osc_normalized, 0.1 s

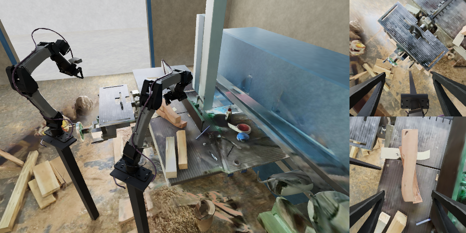R 479 -267 179, 23 41 -89, 86 -50 -1, 90. L 272 339 316, 48 0 -88, 2 -100 1, 90. Camera -468 -782 832, 72 38 -58, 47 -88 0

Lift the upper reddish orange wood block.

[-0.005, 0.001, -0.072, 0.010, -0.006, 0.003, -1.00, 0.000, 0.000, 0.000, 0.000, 0.000, 0.000, -1.00]
